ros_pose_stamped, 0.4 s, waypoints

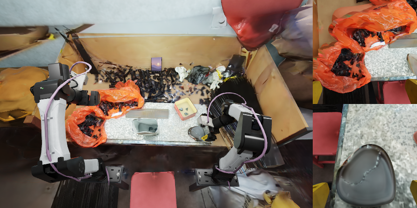R 243 -238 56, -6 64 -77, 100 8 -1, 93. L 271 335 315, 45 -2 -89, -2 -100 1, 94. Camera -126 -3 936, 52 2 -85, 3 -100 -1
right_pose: {position: {x: 0.2432, y: -0.2381, z: 0.0556}, orientation: {x: -0.637, y: -0.691, z: -0.230, w: 0.254}}
right_gripper: {position: 0.0933}
left_pose: {position: {x: 0.2707, y: 0.3348, z: 0.3149}, orientation: {x: 0.973, y: -0.009, z: 0.232, w: 0.006}}
left_gripper: {position: 0.0944}

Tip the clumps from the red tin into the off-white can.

right_pose: {position: {x: 0.2453, y: -0.2394, z: 0.0572}, orientation: {x: -0.637, y: -0.692, z: -0.229, w: 0.250}}
right_gripper: {position: 0.0903}
left_pose: {position: {x: 0.2707, y: 0.3347, z: 0.3151}, orientation: {x: 0.973, y: -0.009, z: 0.232, w: 0.006}}
